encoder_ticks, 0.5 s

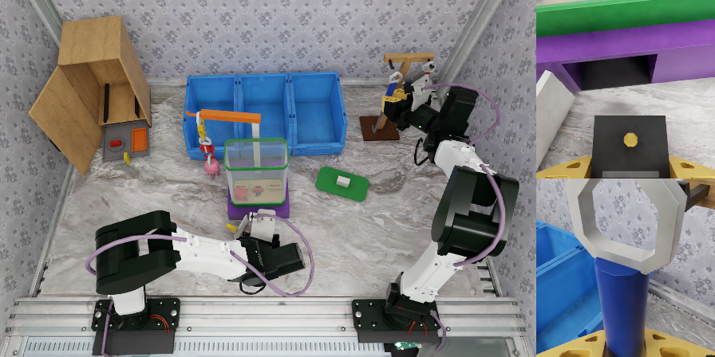R joints -16 100 64 18 -53 -16, 485 -306 228, 77 60 -20, 62 -79 2, 16. L joints -78 103 50 -21 -45 -65, 189 14 37, 72 -2 -69, -7 -100 -4, 34. Camera -153 -5 943, 49 0 -87, 0 -100 0
1861,3190,2774,2251,1451,1863,16,1165,3219,2616,1811,1541,1313,34

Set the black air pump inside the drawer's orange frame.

1873,3244,2841,2257,1464,1885,0,1148,3052,2675,1545,1526,1272,27
